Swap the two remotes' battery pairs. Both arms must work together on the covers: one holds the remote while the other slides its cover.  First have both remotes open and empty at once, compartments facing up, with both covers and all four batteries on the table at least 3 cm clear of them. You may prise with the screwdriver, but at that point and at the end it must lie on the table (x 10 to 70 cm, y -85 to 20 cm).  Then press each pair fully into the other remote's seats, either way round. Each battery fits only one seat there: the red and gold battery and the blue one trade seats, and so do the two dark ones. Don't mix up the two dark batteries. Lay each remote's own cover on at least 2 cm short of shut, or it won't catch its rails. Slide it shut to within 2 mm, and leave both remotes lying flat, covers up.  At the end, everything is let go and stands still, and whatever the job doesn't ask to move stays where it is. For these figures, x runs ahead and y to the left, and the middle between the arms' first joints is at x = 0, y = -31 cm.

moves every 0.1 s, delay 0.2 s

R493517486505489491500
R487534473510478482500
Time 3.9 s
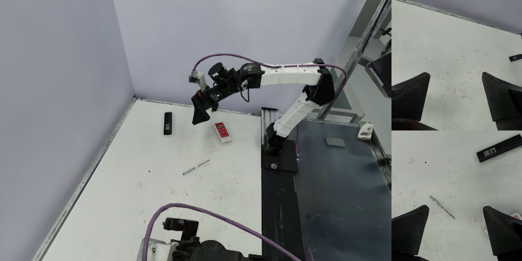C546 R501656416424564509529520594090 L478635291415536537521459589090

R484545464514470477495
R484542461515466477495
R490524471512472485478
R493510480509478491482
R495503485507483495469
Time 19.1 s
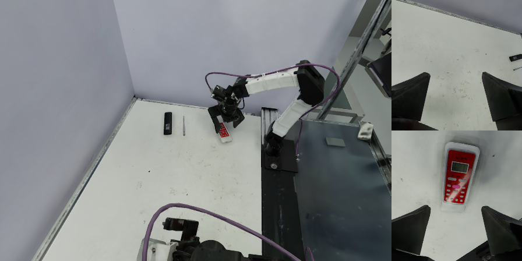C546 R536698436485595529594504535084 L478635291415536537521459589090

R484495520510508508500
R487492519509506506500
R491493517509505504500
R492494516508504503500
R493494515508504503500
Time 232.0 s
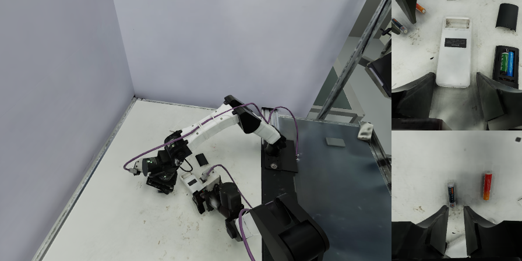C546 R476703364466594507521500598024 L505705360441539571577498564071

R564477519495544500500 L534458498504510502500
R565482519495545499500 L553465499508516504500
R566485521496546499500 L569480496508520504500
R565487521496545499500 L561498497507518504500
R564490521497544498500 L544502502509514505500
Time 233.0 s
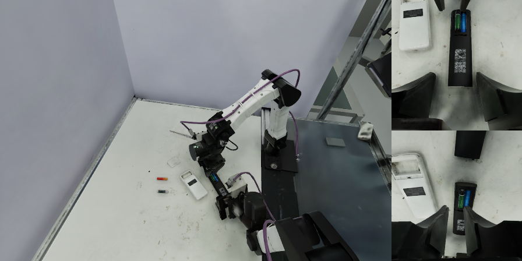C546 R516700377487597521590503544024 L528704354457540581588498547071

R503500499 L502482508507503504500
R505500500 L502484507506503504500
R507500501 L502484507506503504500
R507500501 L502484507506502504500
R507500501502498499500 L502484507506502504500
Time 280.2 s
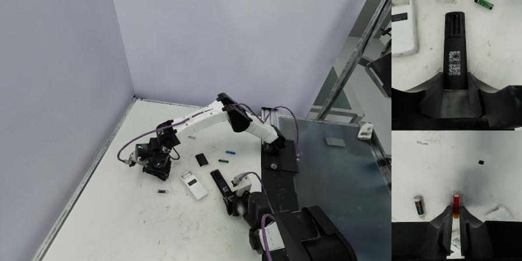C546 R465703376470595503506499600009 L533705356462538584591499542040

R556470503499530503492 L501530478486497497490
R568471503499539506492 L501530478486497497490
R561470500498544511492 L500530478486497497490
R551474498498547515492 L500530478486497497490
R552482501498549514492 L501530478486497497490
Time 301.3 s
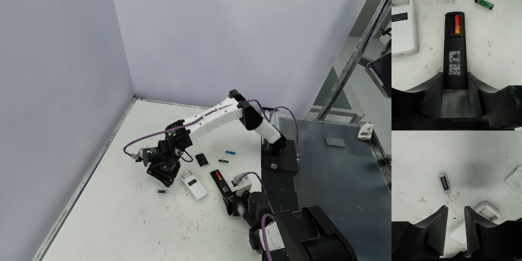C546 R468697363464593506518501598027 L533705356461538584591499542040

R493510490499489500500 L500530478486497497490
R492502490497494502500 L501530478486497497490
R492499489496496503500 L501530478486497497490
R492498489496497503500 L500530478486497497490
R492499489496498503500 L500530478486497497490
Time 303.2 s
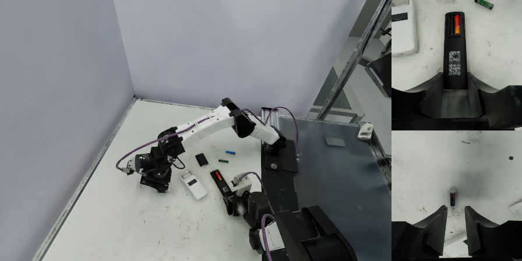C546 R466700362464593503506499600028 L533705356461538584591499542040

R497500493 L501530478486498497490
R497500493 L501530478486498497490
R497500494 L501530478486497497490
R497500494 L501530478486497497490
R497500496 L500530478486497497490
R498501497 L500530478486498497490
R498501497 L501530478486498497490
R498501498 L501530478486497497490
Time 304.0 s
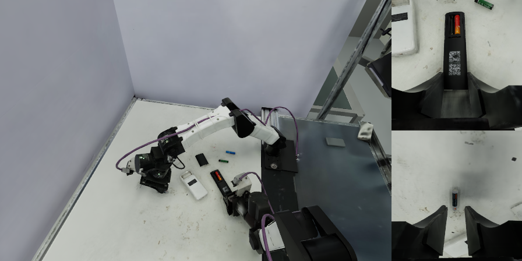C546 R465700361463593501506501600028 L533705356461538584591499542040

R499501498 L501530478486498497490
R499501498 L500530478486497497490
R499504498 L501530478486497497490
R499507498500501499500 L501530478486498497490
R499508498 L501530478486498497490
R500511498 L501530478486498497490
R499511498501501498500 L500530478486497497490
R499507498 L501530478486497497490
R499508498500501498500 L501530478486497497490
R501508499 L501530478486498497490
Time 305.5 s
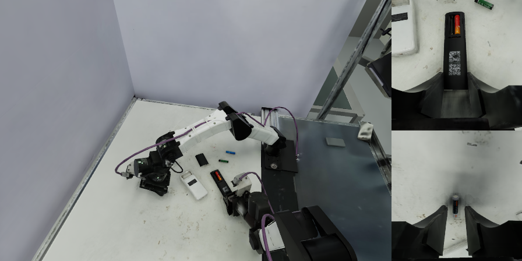C546 R465706361466594502506500600028 L533705356461538584591499542040

R504509500501501497500 L501530478486497497490
R504507500 L501530478486497497490
R504510500501501497500 L501530478486498497490
R500500500500500500500 L500530478486498497490
L501530478486497497490
L501530478486497497490
L501530478486498497490
R500501500500500500473 L500530478486497497490
R500501500500500500473 L500530478486497497490
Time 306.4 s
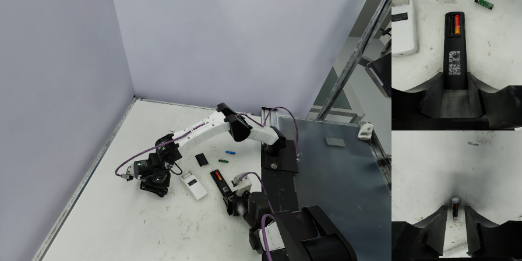C546 R465707361467594503506499600028 L533705356461538584591499542040

R500500500500500500482 L501530478486498497490
R500500500500500500492 L501530478486498497490
R500501500500500500492 L500530478486497497490
R500500500500500500492 L500530478486497497490
R500486500 L501530478486498497490
R500471499 L501530478486498497490
R506459502500504500492 L501530478486497497490
R514454505500507499492 L501530478486497497490
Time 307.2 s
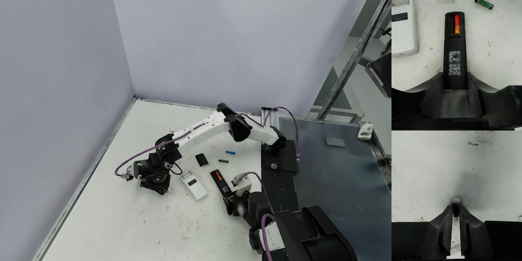C546 R464703361465594502506500600009 L533705356461538584591499542040

R541472515500519497492 L501530478486498497490
R561477522500530498492 L501530478486498497490
R572476526499539501492 L500530478486497497490
R562470521499544509492 L501530478486497497490
R553475517498546512492 L501530478486498497490
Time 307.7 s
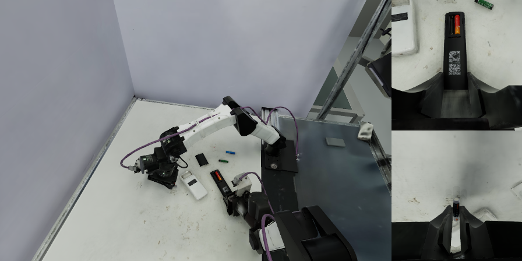C546 R482700367477597511525495597009 L533705356461538584591499542040

R555485520499547510492 L500530478486498497490
R559492523500548508492 L500530478486497497490
R561493525500549507492 L501530478486497497490
R558496525501546507492 L501530478486498497490
R557500525501544506492 L500530478486498497490
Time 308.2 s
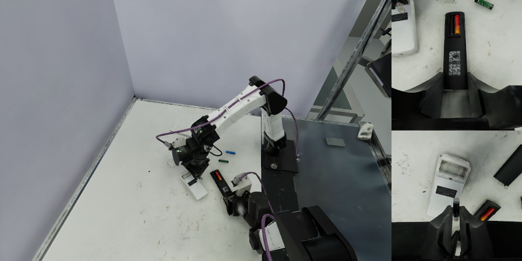C546 R505696373479596521569499572009 L533705356461538584591499542040

R539512520502532505492 L501530478486498497490
R524523515503522503492 L501530478486497497490
R510519510504512502492 L501530478486498497490
R503511507504507503492 L501530478486497497490
R501505506504504502492 L501530478486498497490
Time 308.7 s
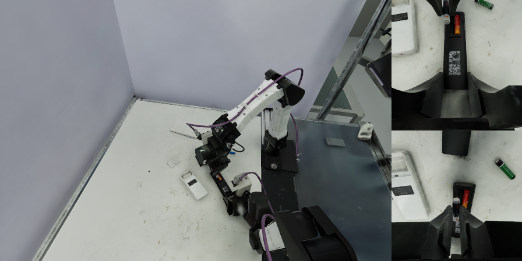C546 R520700378485595526590502544009 L533705356461538584591499542040

R503504508505502501492 L500530478486497497490
R505505509505502499492 L501530478486498497490
R506505509506501499492 L501530478486498497490
R507505509506501499492 L501530478486498497490
R507505510506501499492 L500530478486497497490
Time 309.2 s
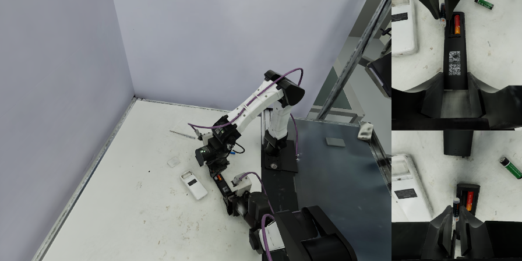C546 R518700377482595526591506542009 L533705356461538584591499542040

R507505510506501499492 L501530478486497497490
R507505510506501498492 L500530478486497497490
R508505510506501498492 L500530478486497497490
R508505510506501498492 L501530478486498497490
R507505509506501499492 L501530478486498497490
R507505509506501499492 L500530478486497497490
R507505509506501499492 L501530478486497497490
R508505510506501498492 L501530478486498497490
R508505510506501498492 L500530478486498497490
R507504509505501498492 L501530478486498497490
R507504508504501498492 L501530478486497497490
R507504508504501498492 L501530478486498497490
R507504507504501498492 L500530478486497497490
R507504507504501498492 L501530478486498497490
R506504507504501498492 L501530478486498497490
R507504507504501498492 L501530478486498497490
R507504507504501498492 L501530478486497497490
R507503507504501499492 L501530478486497497490
R507502506504501499492 L500530478486497497490
R507502506504500499492 L500530478486498497490
R506501506504500499492 L501530478486498497490
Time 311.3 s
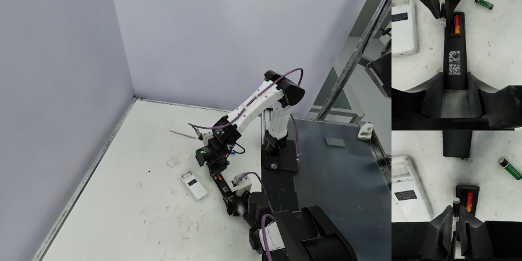C546 R518701377482595527591506541009 L533705356461538584591499542040

R506501507504500499492 L501530478486498497490
R506501507504500499492 L501530478486498497490
R506501507503501499492 L501530478486497497490
R506501507503501499492 L501530478486497497490
R506501507503501499492 L501530478486498497490
R506501507503500499492 L500530478486498497490
R506501507503500499492 L500530478486497497490
R505500506503500499492 L501530478486497497490
R504499505 L501530478486498497490
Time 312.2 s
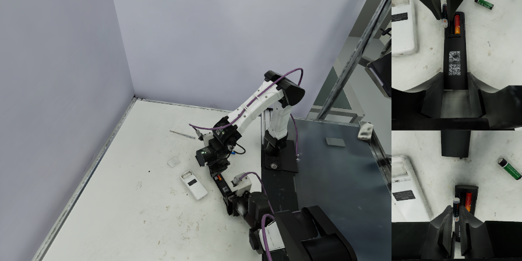C546 R519701378482595527591505541009 L533705356461538584591499542040

R503499505 L501530478486498497490
R503499505 L501530478486498497490
R503499505 L501530478486497497490
R503499505 L501530478486497497490
R503499505 L500530478486497497490
R503499504 L500530478486498497490
R504499504 L500530478486498497490
R504499503 L500530478486497497490
R504499502 L501530478486498497490
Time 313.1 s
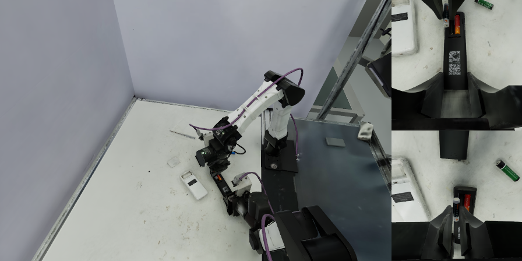C546 R519701378482594529591505541009 L533705356461538584591499542040

R504499502 L501530478486498497490
R504499502 L501530478486498497490
R504499501 L501530478486497497490
R503499501 L501530478486498497490
R503499501 L501530478486497497490
R505500502 L501530478486498497490
R506501503 L501530478486498497490
R506501503 L500530478486497497490
R504499502 L501530478486497497490
R501497500 L501530478486498497490
R501496500 L500530478486498497490
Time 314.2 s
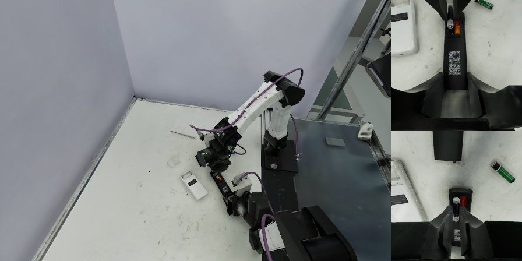C546 R520702379484594530591503541009 L533705356461538584591499542040

R501496500 L501530478486498497490
R501496500 L501530478486497497490
R501496500 L501530478486498497490
R501496500 L501530478486497497490
R501497500 L501530478486498497490
R501498500 L500530478486497497490
L500530478486497497490
L501530478486498497490
L501530478486498497490
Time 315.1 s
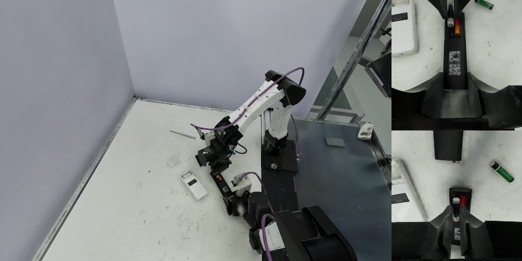C546 R520701379483594529591504541009 L533705356461538584591499542040

R502503500501500498492 L501530478486498497490
R502506501502500497492 L501530478486497497490
R503507501502500497492 L501530478486498497490
R503510502502501496492 L500530478486498497490
R503512502503501495492 L500530478486497497490
R504513502503501495492 L501530478486497497490
R504515502503500494492 L501530478486498497490
R504514502503500494492 L501530478486498497490
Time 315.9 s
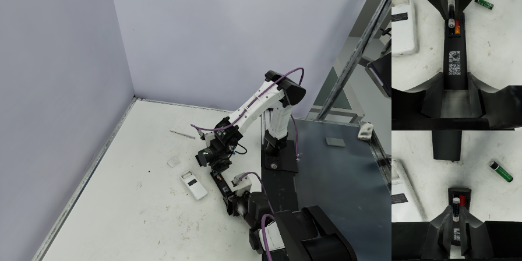C546 R521702380484594530591502541009 L533705356461538584591499542040

R504514502503500495492 L501530478486498497490
R504515502503500494492 L500530478486497497490
R504515502503500494492 L501530478486497497490
R504515503503500494492 L500530478486497497490
R500500500500500500492 L500530478486498497490
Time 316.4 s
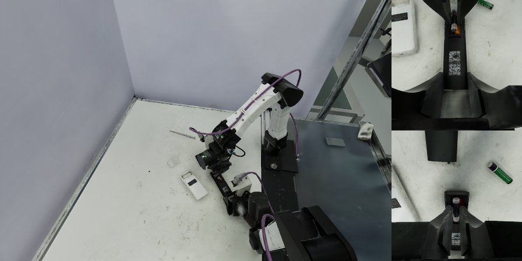C546 R521704380487594532591499541009 L533705356461538584591499542040

L500530478486498497490
R500499500 L501530478486498497490
L501530479486498497490
L501530478486498497490
R498500500 L501530478486497497490
R496500499 L501530478486497497490
R496500499 L501530478486497497490
R496500499 L500530478486498497490
R496500499 L500530478486498497490
R496500499 L501530478486498497490
R496500499 L501530478486498497490
R496500499 L501530479486498497490
R497500499 L501530478486497497490
L501530478486497497490
L500530478486497497490
L500530478486498497490
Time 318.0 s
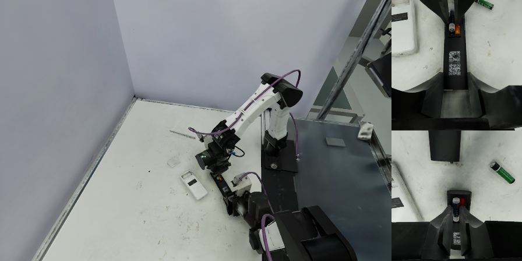C546 R521704379487594532591499541009 L533705356461538584591499542040

L501530478486498497490
R500501500 L501530478486498497490
R500501498 L501530478486498497490
L500530478486497497490
L501530478486497497490
L501530478486498497490
L500530478486498497490
L501530478486498497490
L501530478486497497490
L501530478486498497490
L500530478486497497490
R501500499 L501530478486498497490
R501500499 L501530478486498497490
L501530478486498497490
L501530478486498497490
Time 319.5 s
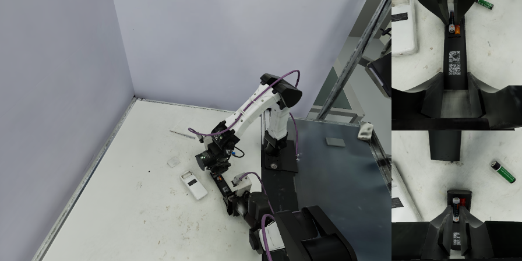C546 R521704379487594532591499541009 L533705356461538584591499542040

L501530478486497497490
L501530478486497497490
L501530478486498497490
L500530478486498497490
L500530478486497497490
L501530478486498497490
R501500500500500500514 L501530479486498497490
L501530478486498497490
R500500500500500500514 L501530478486498497490
L501530478486497497490
L501530478486497497490
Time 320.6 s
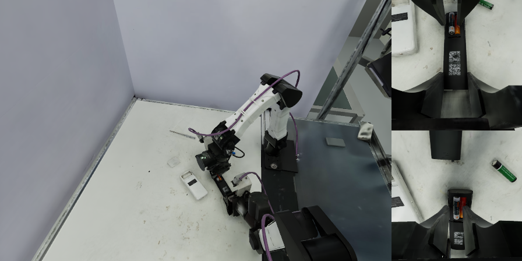C546 R520704379486594532591499541021 L533705356461538584591499542040

L500530478486497497490
R501495500 L500530478486498497490
R501490500 L500530478486498497490
R499487499495500499500 L501530478486498497490
R497485498490500500500 L501530478486498497490
R497486497484499500500 L501530479486498497490
R497485495479499500500 L501530478486497497490
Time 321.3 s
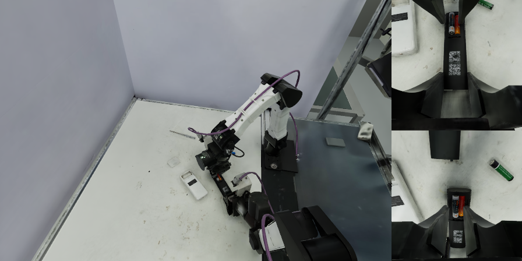C546 R521703379488594532591498541022 L533705356461538584591499542040

R498488494482498500478 L501530478486497497490
R500494492486497500478 L501530478486497497490
R503499492491497499486 L500530478486498497490
R503500493493497499500 L501530478486498497490
R503500495494498500500 L501530478486498497490
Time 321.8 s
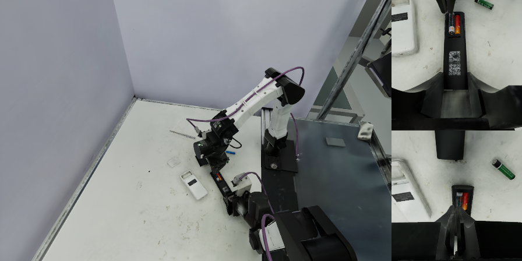C546 R519699379488597519592503540000 L533705356461538584591499542040

R502500496495498500500 L501530478486498497490
R502500496495499501500 L501530478486497497490
R502500496495499501500 L501530478486497497490
R502500496495499501500 L500530478486497497490
R502500496495499500500 L500530478486497497490
R502500496495499500500 L500530478486498497490
R501500497495499501500 L501530478486498497490
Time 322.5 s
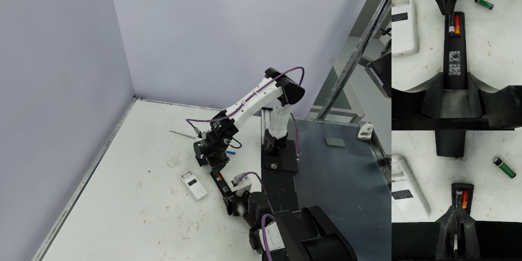C546 R520699378489598518591503541000 L533705356461538584591499542040

R500499497496499501500 L501530478486498497490
R501499498496499501500 L501530478486498497490
R500498498496499501500 L501530478486497497490
R500498498496499501500 L501530478486497497490
R500498498497500501500 L501530478486498497490
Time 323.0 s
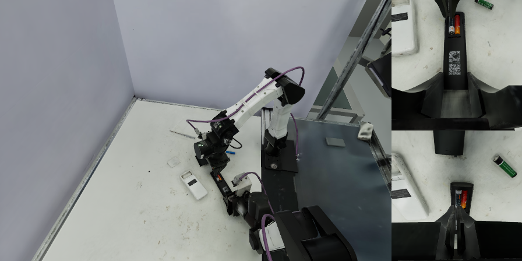C546 R520700378489598517591503541000 L533705356461538584591499542040

R500498499497500501500 L500530478486498497490
R500498499497500501500 L501530478486498497490
R500498499497500501500 L500530478486497497490
R500498499497500501500 L501530478486498497490
R499498499497500501500 L501530478486497497490
R499498498497500501500 L501530478486498497490
R499498498497500502500 L501530478486498497490
R499498498497500502500 L500530478486498497490
R499498498497500502500 L501530478486498497490
R500498499497500501500 L501530478486498497490
R500498499497500501500 L501530479486498497490
R500498499497500501500 L501530478486497497490
R500498499 L501530478486497497490
L501530478486497497490
L500530478486498497490
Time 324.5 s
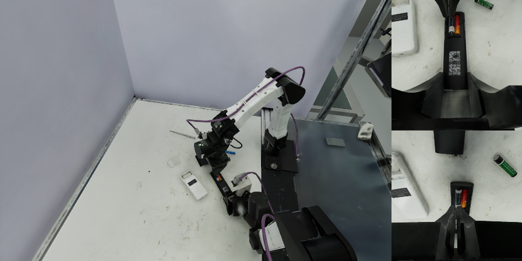C546 R520699378489598516591504541000 L533705356461538584591499542040

R502500497498500499500 L500530478486498497490
R504501495 L501530478486498497490
R504501495499500498500 L501530479486498497490
R503501495 L501530478486498497490
R502501496 L501530478486497497490
R501501496 L501530478486497497490
R501501496 L500530478486497497490
R501501496 L500530478486498497490
R501501496 L500530478486498497490
R501501496 L501530478486498497490
R501501496 L501530478486498497490
R501501497 L501530479486498497490
R501501498 L501530478486497497490
